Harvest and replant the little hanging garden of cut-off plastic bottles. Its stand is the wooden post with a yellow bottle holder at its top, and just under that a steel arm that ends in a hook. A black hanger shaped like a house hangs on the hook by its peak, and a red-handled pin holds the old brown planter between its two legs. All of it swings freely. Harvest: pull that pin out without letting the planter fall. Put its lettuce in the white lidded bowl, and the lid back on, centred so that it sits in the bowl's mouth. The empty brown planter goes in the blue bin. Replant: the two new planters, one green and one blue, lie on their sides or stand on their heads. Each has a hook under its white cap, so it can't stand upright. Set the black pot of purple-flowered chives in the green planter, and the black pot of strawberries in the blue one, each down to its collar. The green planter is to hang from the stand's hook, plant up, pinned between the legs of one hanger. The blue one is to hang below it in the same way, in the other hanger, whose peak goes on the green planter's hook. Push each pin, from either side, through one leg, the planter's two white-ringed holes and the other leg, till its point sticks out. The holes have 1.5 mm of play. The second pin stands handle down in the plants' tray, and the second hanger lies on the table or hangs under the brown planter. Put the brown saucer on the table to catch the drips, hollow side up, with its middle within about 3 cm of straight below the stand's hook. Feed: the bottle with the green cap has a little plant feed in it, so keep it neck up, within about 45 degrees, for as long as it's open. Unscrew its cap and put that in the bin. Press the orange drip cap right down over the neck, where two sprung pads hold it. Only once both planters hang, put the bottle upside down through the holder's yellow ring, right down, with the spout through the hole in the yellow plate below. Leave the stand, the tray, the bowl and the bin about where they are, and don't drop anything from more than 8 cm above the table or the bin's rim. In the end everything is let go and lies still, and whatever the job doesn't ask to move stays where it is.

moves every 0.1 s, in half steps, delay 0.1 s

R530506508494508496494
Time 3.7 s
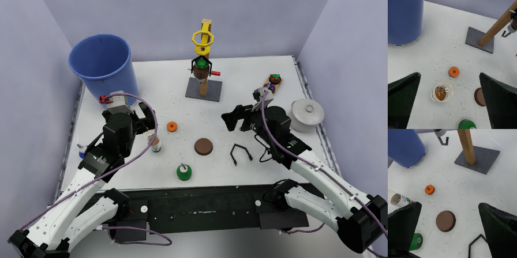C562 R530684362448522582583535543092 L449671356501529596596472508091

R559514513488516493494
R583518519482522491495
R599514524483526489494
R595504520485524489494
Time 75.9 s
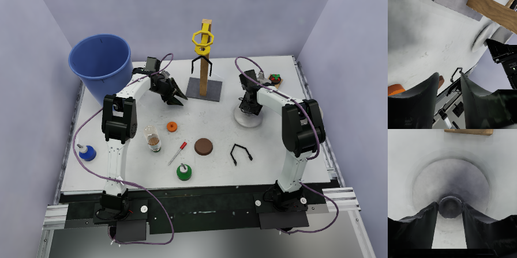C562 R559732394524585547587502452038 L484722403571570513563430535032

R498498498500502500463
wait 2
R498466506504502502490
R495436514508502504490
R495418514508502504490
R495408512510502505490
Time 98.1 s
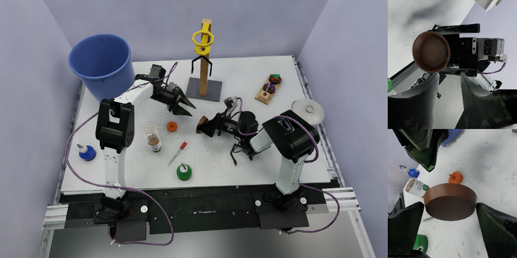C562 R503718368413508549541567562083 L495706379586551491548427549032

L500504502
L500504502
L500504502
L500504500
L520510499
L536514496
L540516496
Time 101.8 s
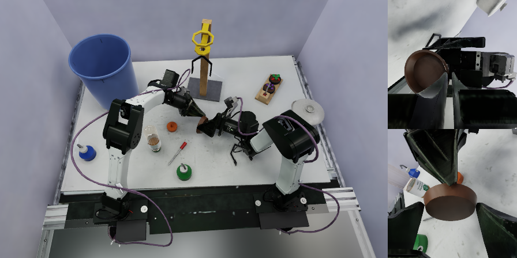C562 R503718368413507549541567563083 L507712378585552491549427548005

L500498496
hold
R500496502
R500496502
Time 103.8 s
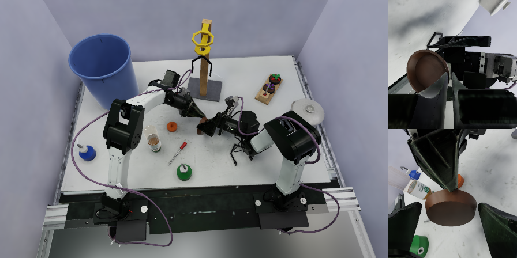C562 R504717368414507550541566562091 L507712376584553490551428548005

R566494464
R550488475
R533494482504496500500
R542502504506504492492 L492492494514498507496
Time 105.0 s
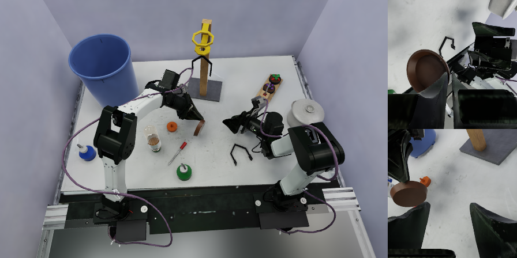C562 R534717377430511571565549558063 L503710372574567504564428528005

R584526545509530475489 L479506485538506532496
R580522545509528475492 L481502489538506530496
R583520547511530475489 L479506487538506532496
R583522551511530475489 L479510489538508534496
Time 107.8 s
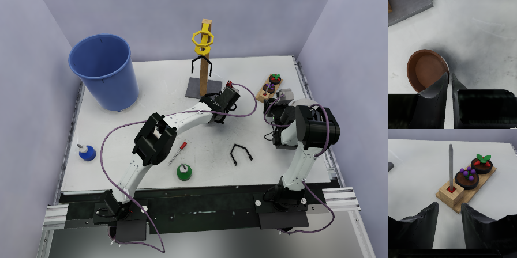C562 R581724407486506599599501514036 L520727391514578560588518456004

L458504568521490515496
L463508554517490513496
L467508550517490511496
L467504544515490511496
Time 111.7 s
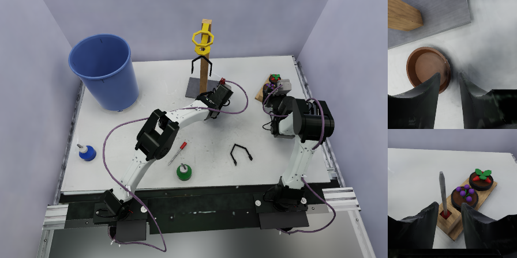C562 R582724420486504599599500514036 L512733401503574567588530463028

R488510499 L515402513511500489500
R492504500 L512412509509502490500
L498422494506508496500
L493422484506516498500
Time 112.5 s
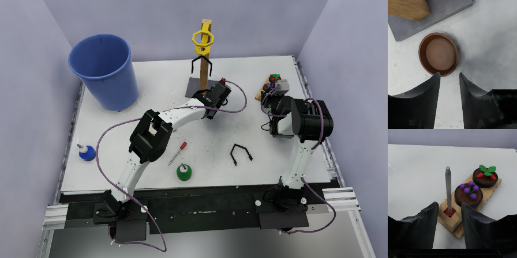C562 R580726420486506599599501514036 L508726394505577564581534453028

L472442436497552518500
L474446436497554518500
L470448432495554520500
L466452430495554522500
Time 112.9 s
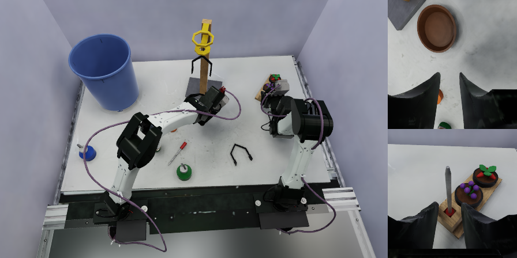C562 R580726420486506599599501514036 L501723384509581558564539434028

L464450428493554522500
L462450426493554522500
L462450426493554522500
L460452426493554522500
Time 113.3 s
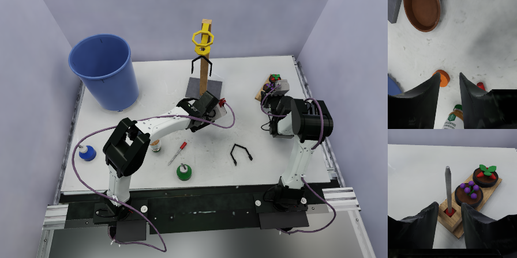C562 R580726420486506599599501514036 L495719374512585551542542420028

L458456423491554522505
L456460421491554523505
L454462421489554523500
L455464419489554523500
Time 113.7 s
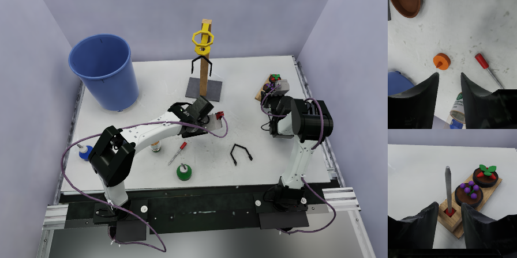C562 R580726420486506599599501514036 L489714364513589544517542411032

L453464419487554523500
L451466417487554525500
L451468415487554525500
L449472413486554527500
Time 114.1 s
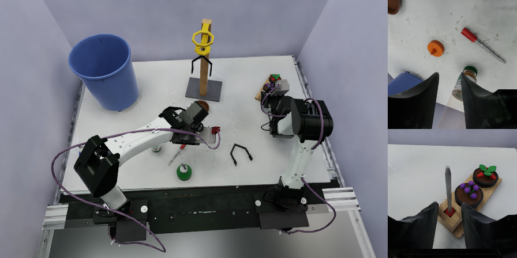C562 R580726420486506599599501514036 L482709353512592536488538408032

L445474413486554527500
L443474415484552527500
L443476415484552527500
L441476414484552529500
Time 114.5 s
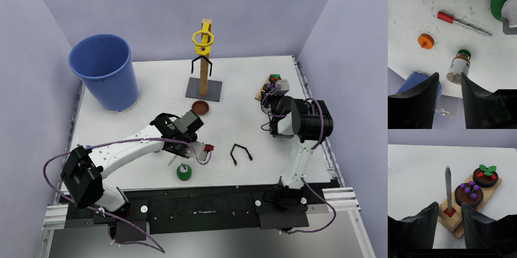C562 R580726420486506599599501514036 L476705343508595530465531412032

L441478412482552529500
L437478412482552531500
L439480418484548529500
L440484424484542527500
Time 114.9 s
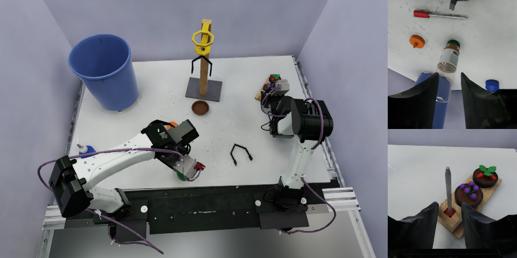C562 R580726420486506599599501514036 L470701331503597524439520423032

L446488435487536525500
L457492455489524519500
L460494462491520518500
L464494466491518516500
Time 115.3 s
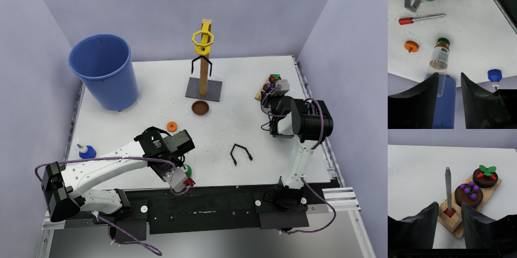C562 R580726420486506599599501514036 L466700325499598520428513432032

L466494466493518516500
L468494468493516514500
L468494470493514514500
L468494472493514512500
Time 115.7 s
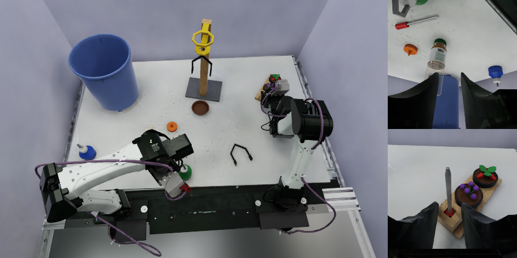C562 R580726420486506599599501514036 L464699321497598518423509437032

L468494472493514512500
L469494474493512512500
L473496478495508510500
L477500483495506510500
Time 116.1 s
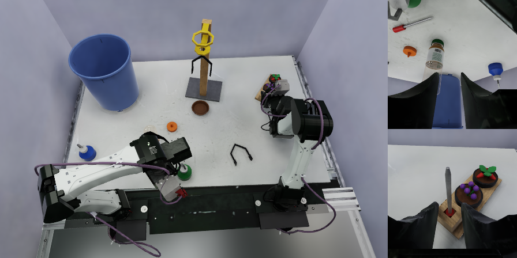C562 R580726420486506599599501514036 L463698319495598517420506441032

L479500487496504508500
L479500489496504506500
L480500491498502506500
L480500491498502506500
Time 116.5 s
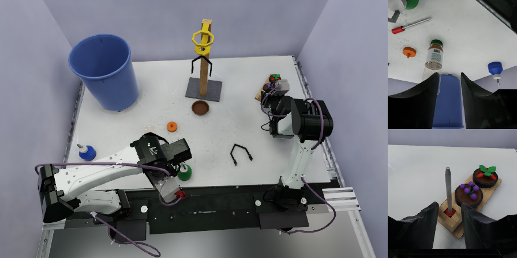C562 R580726420486506599599501514036 L462698318494598517419505442032

L482498491498502506500
L488498493
L494500496
hold
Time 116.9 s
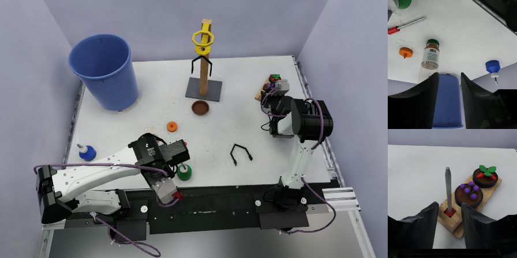C562 R580726420486506599599501514036 L460698317492598516419503442032

hold
hold
hold
R500500500500500500464
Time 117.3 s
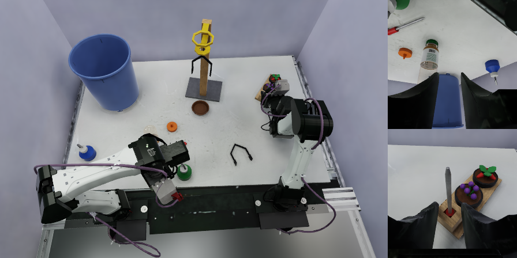C562 R580726420486506599599501514036 L460698317491598516418502442032

R500500500500500500464
R500500500500500500477
hold
hold
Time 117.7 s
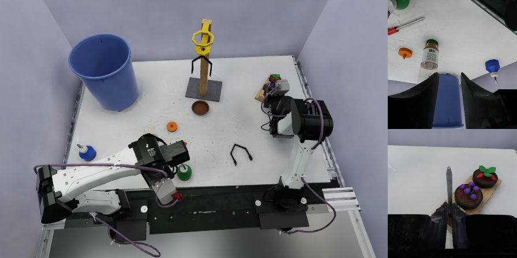C562 R580726420486505599599501514005 L460698317491598516418502442032

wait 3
R500476502
R500450502502500500496
R500434502
R500420502
R500416502506500498496
R500424502
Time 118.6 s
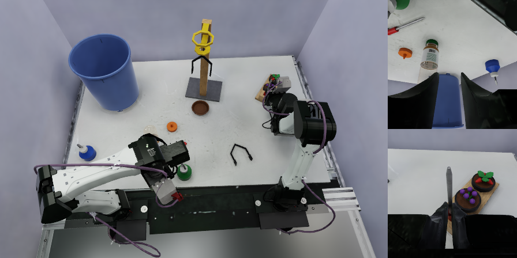C562 R580720419486506599599501514005 L460698317491598516418502442032

R500430502
R502428502
R502428502
R502428502
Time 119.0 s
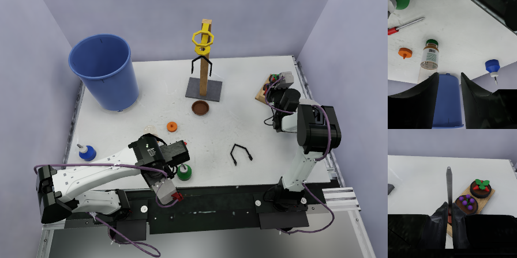C562 R580712419486506599599501514005 L460698317491598516418502442032

R498444500
R496458498500500498496
R477472477488496493496
R460476458479492489496
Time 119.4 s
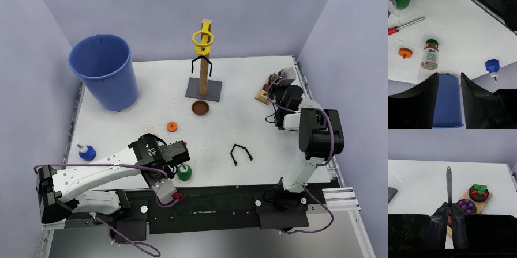C562 R580709419486507599599501514005 L460698317491598516418502442032

R443476441471490482496
R440484428465488478496
R460508438465494478496
R466530432459494478496
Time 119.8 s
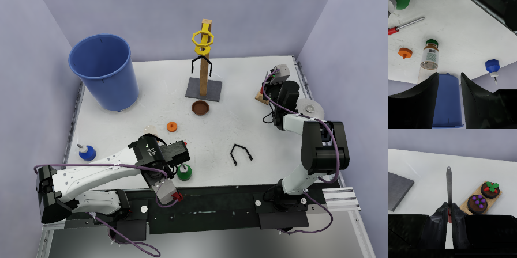C562 R570703412479517596598498522005 L460698317491598516418502442032

R464536430455494475496
R472522438463496478496
R464506438467494478495
R464500436467492476496
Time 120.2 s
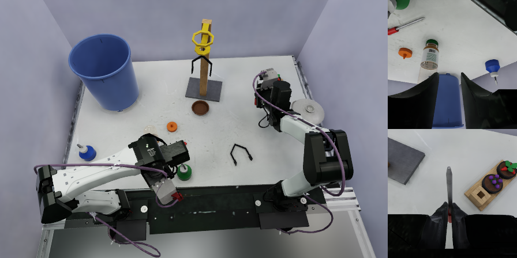C562 R561709401476540588596495529005 L460698317491598516418502442032

R471502442469494478495
R470504438467494476496
R466508432465494476496
R474506436469494478496
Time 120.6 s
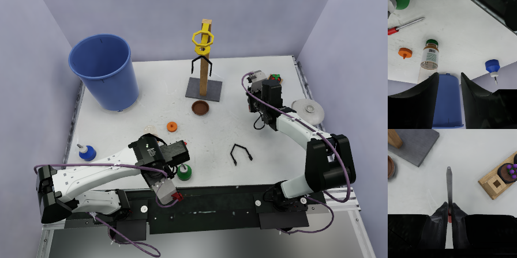C562 R554711393475554581594492534005 L460698317491598516418502442032

R470504432469494478496
R470506428467494478496
R476500438471496480496
R468504434469496480496
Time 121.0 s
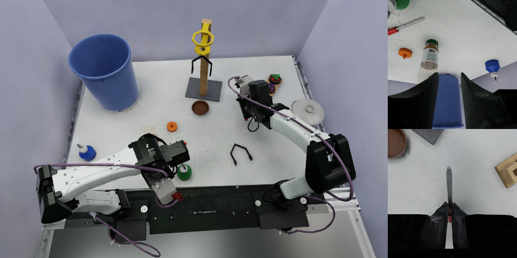C562 R547713384475568570590489542005 L460698317491598516418502442032

R468516430465496480496
R478522437465500480495
R474530430461498478496
R472530426461498478496
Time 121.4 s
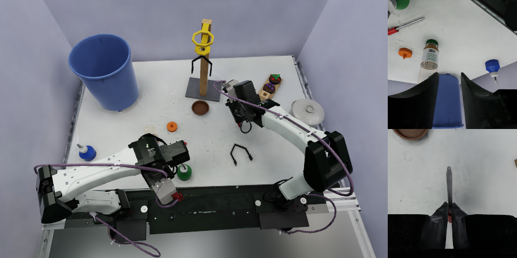C562 R539714375476578558586489550005 L460698317491598516418502442032

R478524435465500478496
R474526430465498478496
R472528426463498476495
R478524433467498478496
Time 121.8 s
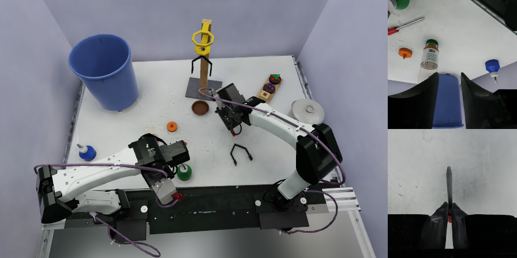C562 R531718366480588544583491556005 L460698317491598516418502442032

R476526430465498476496
R476526427463496476496
R478522433465498478495
R476526428463496478496
